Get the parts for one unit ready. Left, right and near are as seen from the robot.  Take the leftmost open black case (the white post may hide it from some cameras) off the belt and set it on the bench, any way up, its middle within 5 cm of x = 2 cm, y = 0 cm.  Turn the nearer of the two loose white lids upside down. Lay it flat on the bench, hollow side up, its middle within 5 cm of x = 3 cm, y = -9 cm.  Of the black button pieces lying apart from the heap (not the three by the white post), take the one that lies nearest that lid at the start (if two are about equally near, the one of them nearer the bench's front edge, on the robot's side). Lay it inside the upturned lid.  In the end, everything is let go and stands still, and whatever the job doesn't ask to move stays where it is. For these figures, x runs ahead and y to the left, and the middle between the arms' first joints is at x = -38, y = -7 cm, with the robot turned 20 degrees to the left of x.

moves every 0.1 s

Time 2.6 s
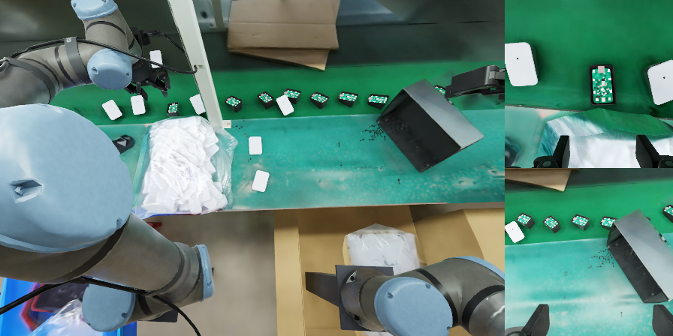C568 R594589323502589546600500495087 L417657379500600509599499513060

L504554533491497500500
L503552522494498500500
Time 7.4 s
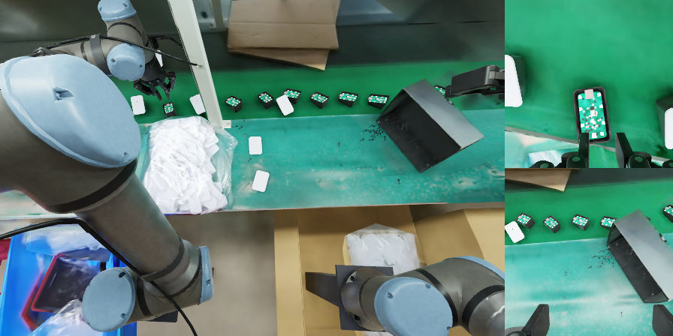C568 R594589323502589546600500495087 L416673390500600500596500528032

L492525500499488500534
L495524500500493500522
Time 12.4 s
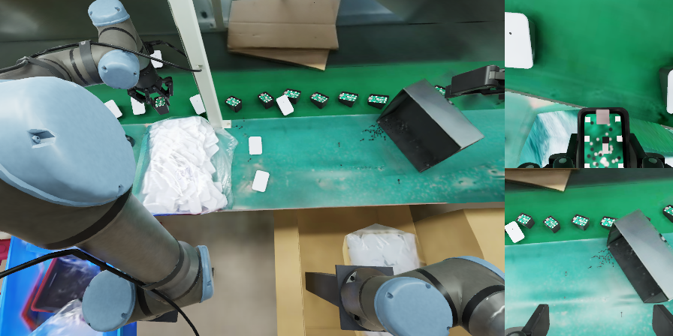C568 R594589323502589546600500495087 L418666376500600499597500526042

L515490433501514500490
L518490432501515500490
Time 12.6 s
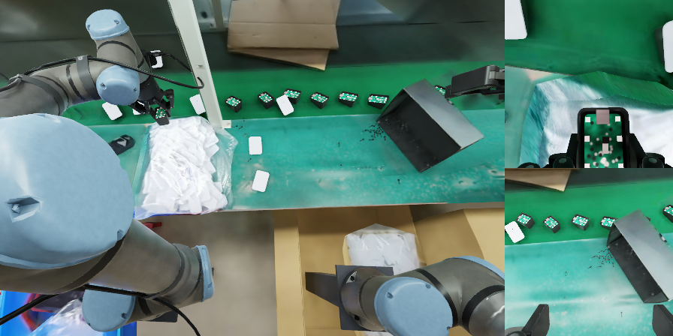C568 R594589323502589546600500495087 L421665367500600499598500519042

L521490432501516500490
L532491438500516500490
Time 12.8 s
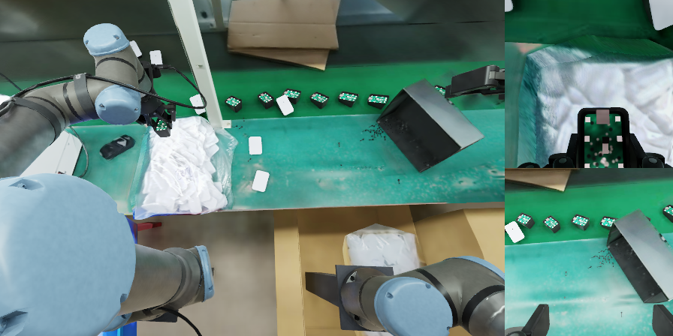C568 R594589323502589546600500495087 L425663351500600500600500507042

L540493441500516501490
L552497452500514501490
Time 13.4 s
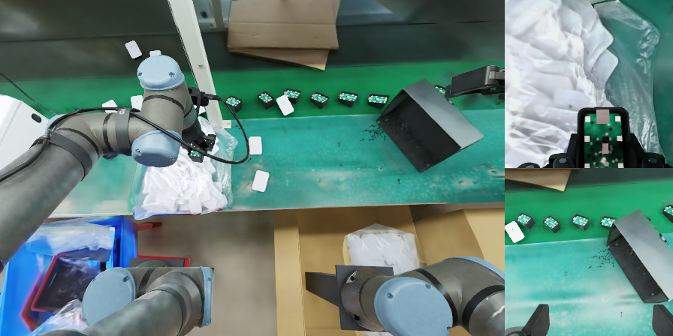C568 R594589323502589546600500495087 L457662331500600500599500483042

L572506498500508500490
L573506501500507500490
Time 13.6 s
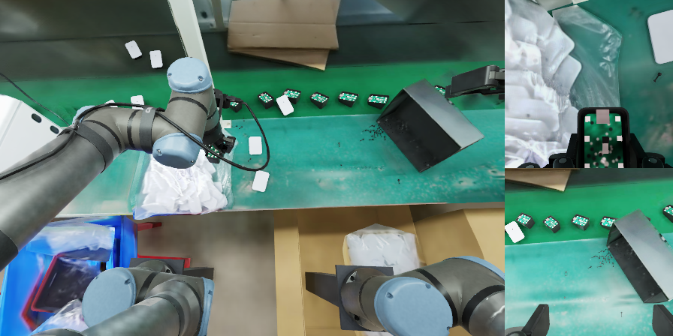C568 R594589323502589546600500495087 L470664331500600500598500478042

L573507501500507500490
L573507501500507500490
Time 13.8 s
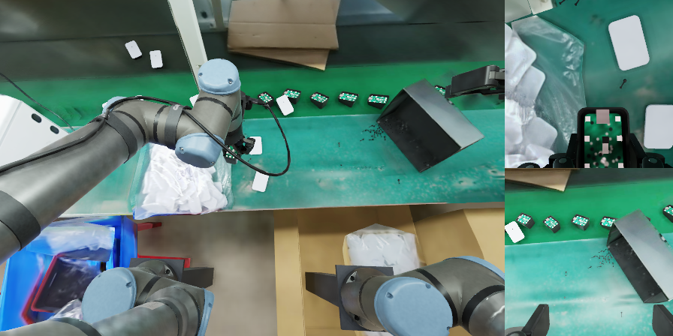C568 R594589323502589546600500495087 L483665331500600500597500474042

L573507501500507500490
L573508500500507500490
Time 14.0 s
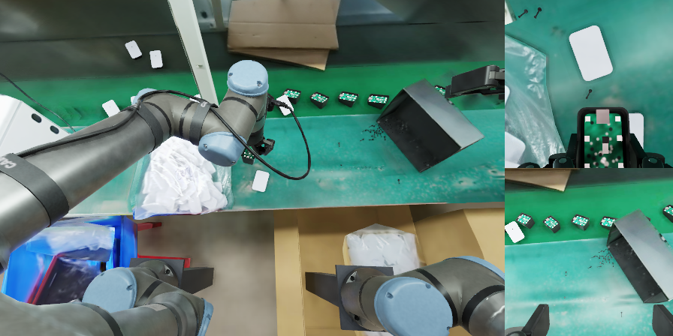C568 R594589323502589546600500495087 L497666331499600500595501470042

L572509501500507499490
L561520501500506499490
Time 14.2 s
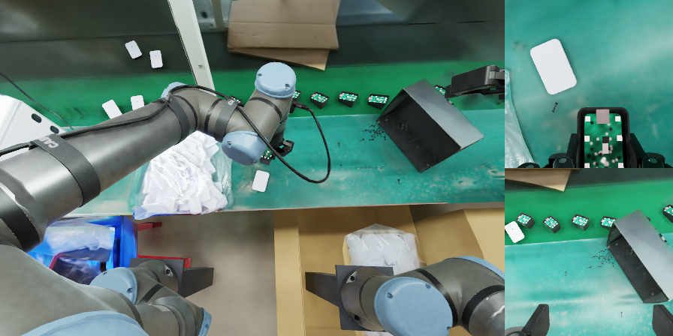C568 R594589323502589546600500495087 L509668331500600500594500466042

L550530501500504500490
L530539500
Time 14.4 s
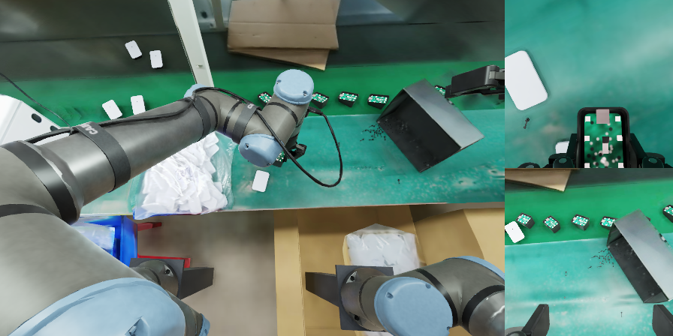C568 R594589323502589546600500495087 L517674331500600500593500464042

L518539500
L505532500
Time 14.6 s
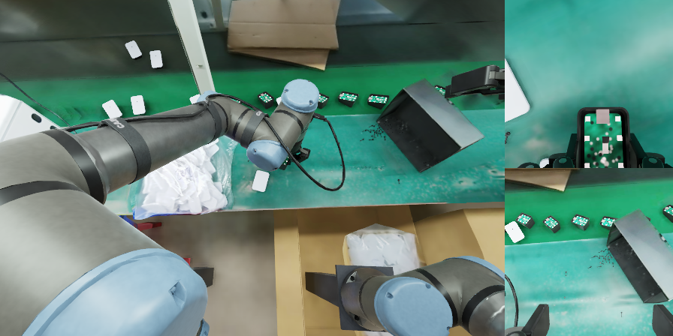C568 R594589323502589546600500495087 L520680332500600500593500464042

L502524500
L500515500
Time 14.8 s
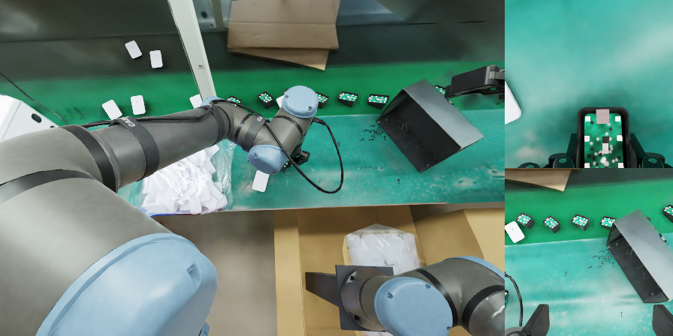C568 R594589323502589546600500495087 L520684332500600500593500464042

L500512500
L500507500
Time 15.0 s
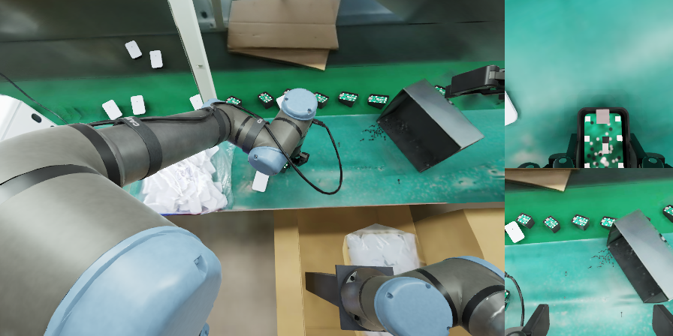C568 R594589323502589546600500495087 L520686332500600500593500464042

L500505500
L500503500500501500520
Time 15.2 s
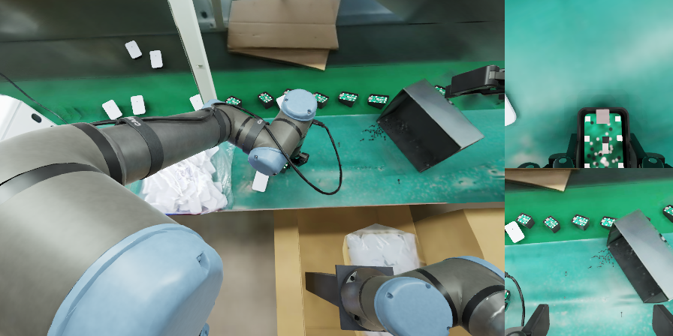C568 R594589323502589546600500495087 L520686332500600500593500464042

L500503500500501500520
L500502500500501500520
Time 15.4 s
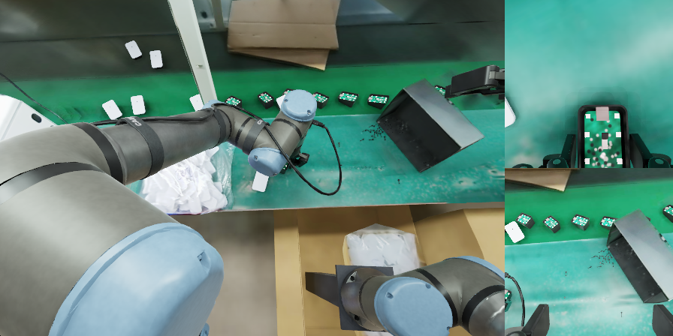C568 R594589323502589546600500495087 L520687332500600500593500463055

L500501500500500500513
hold
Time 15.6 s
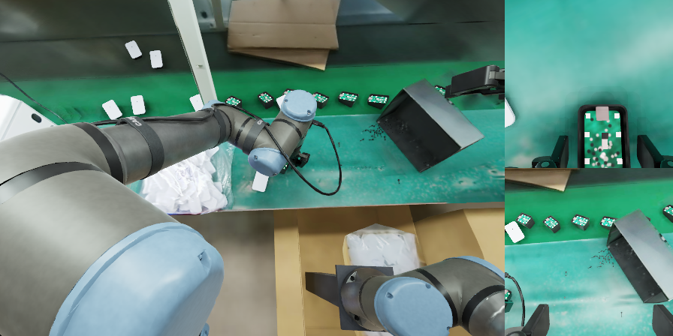C568 R594589323502589546600500495087 L520687332500600500593500463062

hold
hold
L500490500
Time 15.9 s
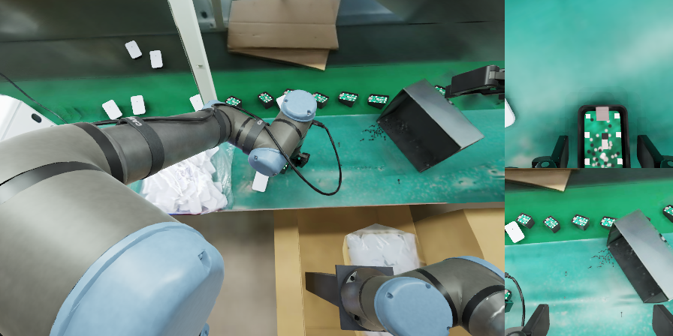C568 R594589323502589546600500495087 L520687331500600500593500463062

L500478500
L499464500
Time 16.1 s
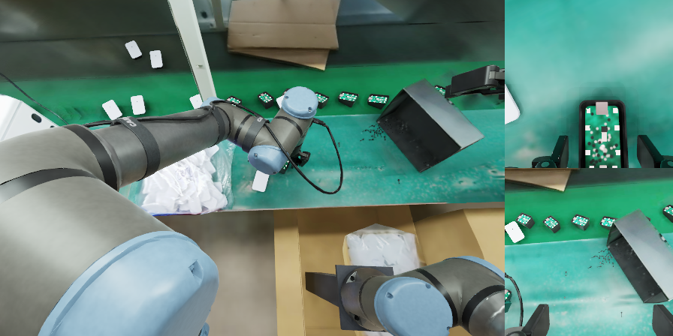C568 R594589323502589546600500495087 L520683331500600500593500463062

L499459500
L491471494500498499500
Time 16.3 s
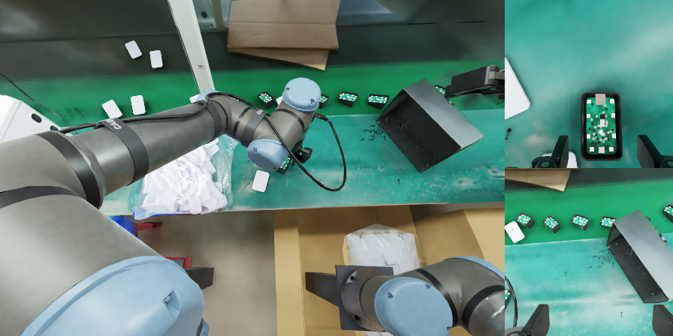C568 R594589323502589546600500495087 L520676331500600500593500463062

L484485489500497499500
L471507478500495500500
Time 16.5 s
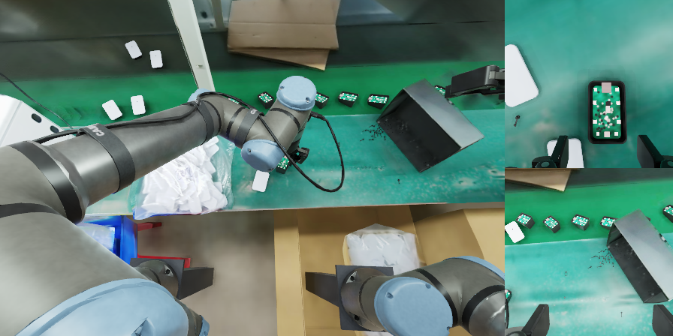C568 R594589323502589546600500495087 L516674328500600500594500465062

L465518473501494500500
L463524472500493500500
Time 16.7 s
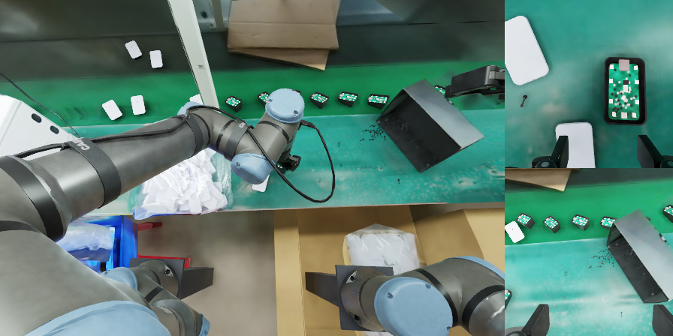C568 R594589323502589546600500495087 L510678323500600500595500469062

L467521476500493500500
L477514483500495500500
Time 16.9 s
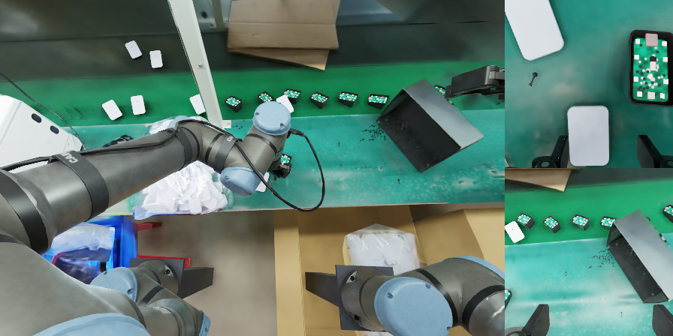C568 R594589323502589546600500495087 L504682319500600499596500472062

L483510487501497500500
L492504495
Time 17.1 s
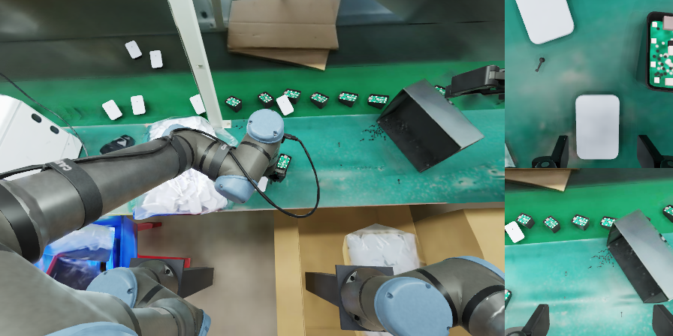C568 R594589323502589546600500495087 L501684316500600500597500474062

L496501498
hold
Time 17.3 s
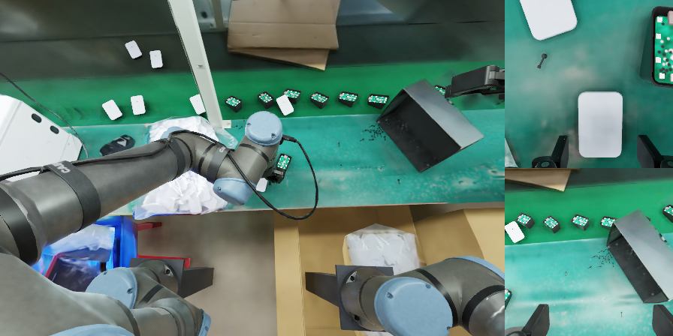C568 R594589323502589546600500495087 L501684316500600500597500474062

hold
L500505503
L501511505
L501516505
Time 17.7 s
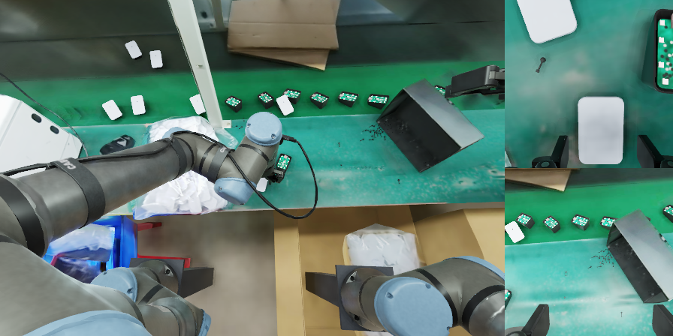C568 R594589323502589546600500495087 L501686317500600500597500474062

L500516503
L500512501
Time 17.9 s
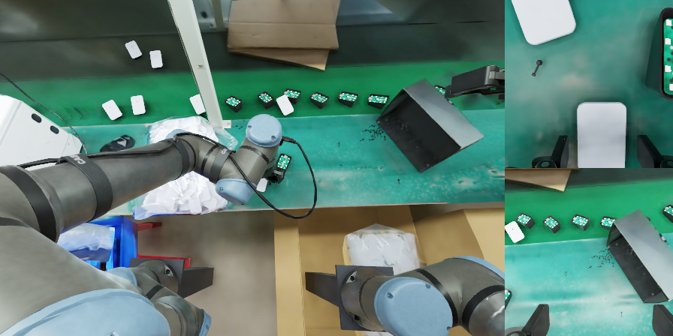C568 R594589323502589546600500495087 L501689318500600500597500474062

L500509500
L500505500
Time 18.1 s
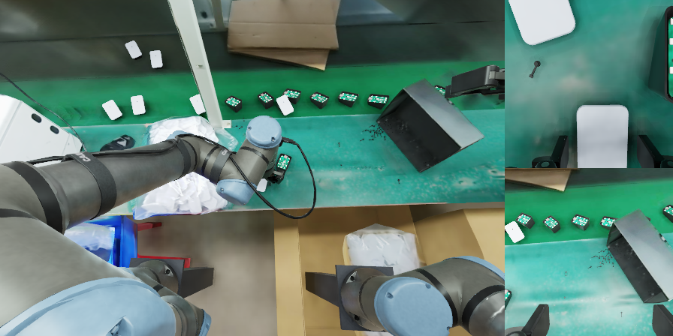C568 R594589323502589546600500495087 L501691318500600500597500474062

L500503500
L500501500500501500460
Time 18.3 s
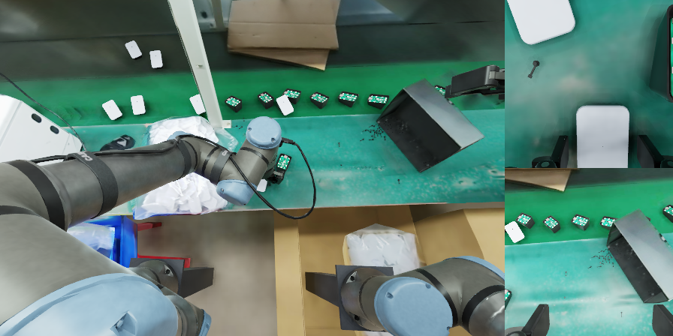C568 R594589323502589546600500495087 L501691318500600500597500474061

L500500500500501500460
L500500500500501500460
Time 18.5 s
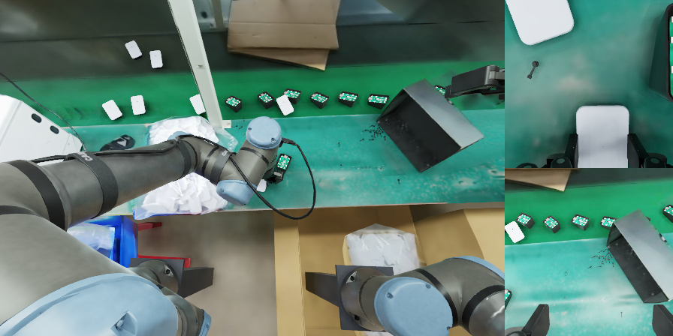C568 R594589323502589546600500495087 L501691318500600500596500473044

L500500500500500500460
L500500499500500500460
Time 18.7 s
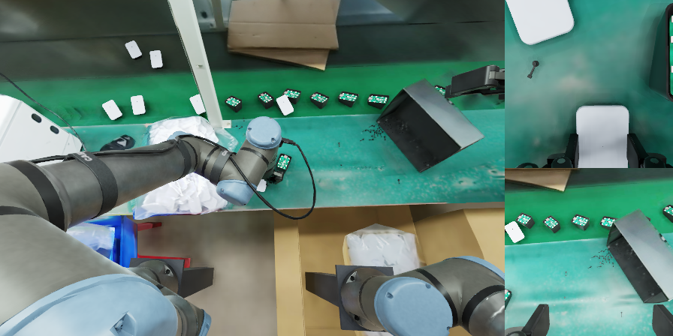C568 R594589323502589546600500495087 L501691318500600500596500473044

L500500500500500500460
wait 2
R495504500497497503500 L500488499
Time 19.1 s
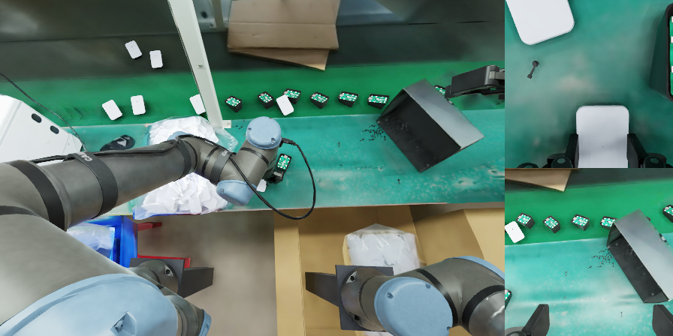C568 R594589323502589546600500496087 L501691317500600500596500473044

R490508501495495506500 L500477500
R479516502489489512500 L502460501503500498490
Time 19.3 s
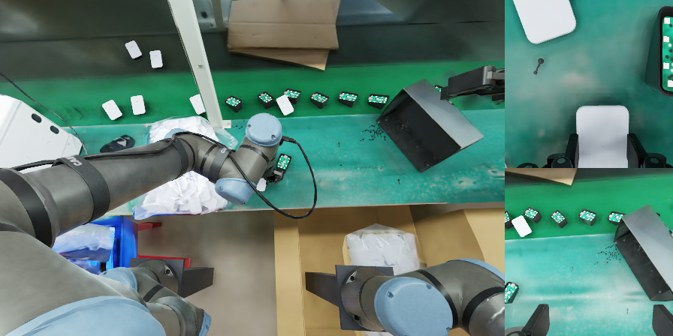C568 R592591324496590542600505500087 L501686317500600500596500473044

R472522503486485516500 L504453502506501497490
R465527503482481520500 L509455501514502494490
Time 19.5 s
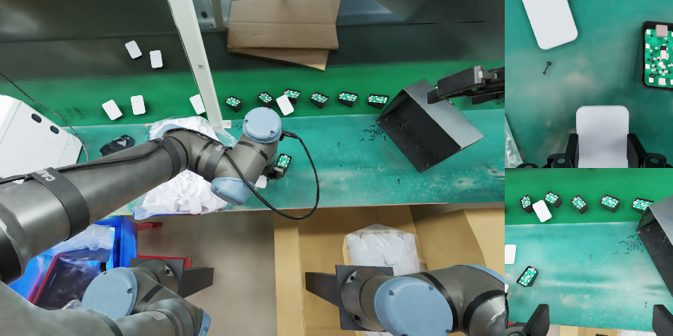C568 R586595324482593532598516509087 L502677318502600505596499473044

R463529503481480522500 L514464501519503492490
R462529503481479523500 L518470501526504488490
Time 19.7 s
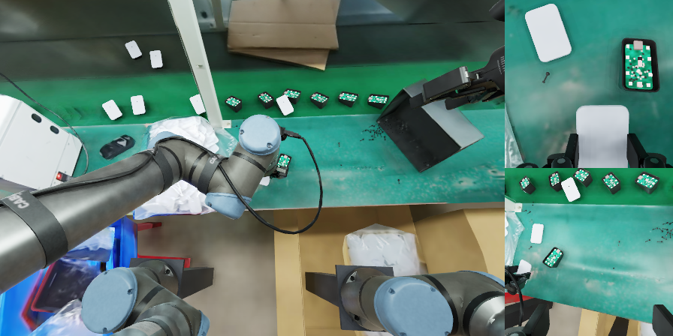C568 R579600324466592517593531518087 L505671318508598518596498471044

R462528503481479523500 L520469502529505487490
R462528502481480522500 L520469501532505486490
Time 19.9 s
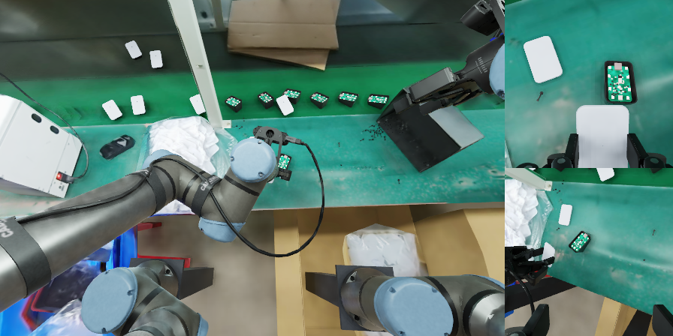C568 R573606325452587501585547525087 L508666318517592536594496467044

R462528503480480522500 L520469501532505486490
R463528503480480522500 L519471501530505486490
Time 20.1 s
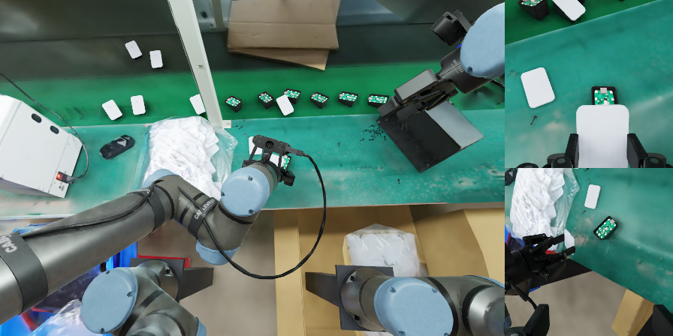C568 R567610325443582488577557528087 L511661319524584549593495464044

R463527503481479522500 L519472501528505487490
R463527503481479522500 L518474500527504488490
